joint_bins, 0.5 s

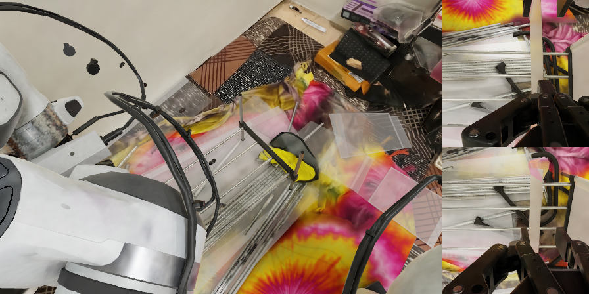R joints 30 -2 21 -106 0 105 38, 351 128 386, 2 0 -100, -20 98 -1, 35. L joints -2 6 -11 -96 -11 76 -27, 446 147 375, -48 -10 -87, -21 98 0, 1. Camera 242 11 890, 40 -20 -90, -44 -90 0

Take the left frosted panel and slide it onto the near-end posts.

128 129 128 117 128 140 128 101 128 128 128 128 128 128 128 0
